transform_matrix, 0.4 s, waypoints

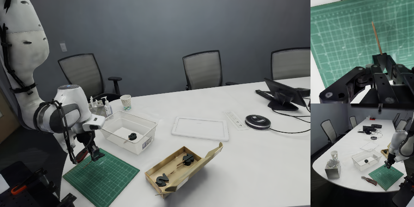R 388 33 111, -1 1 -100, 21 98 1, 18. Camera 125 -531 631, 72 52 -46, 55 -83 -9
matrix: -0.977 0.213 -0.007 0.388 0.213 0.977 0.007 0.033 0.008 0.005 -1.000 0.111; gripper: 0.018

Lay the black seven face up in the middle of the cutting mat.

matrix: -0.977 0.213 -0.001 0.384 0.213 0.977 0.002 0.033 0.002 0.001 -1.000 0.026; gripper: 0.000
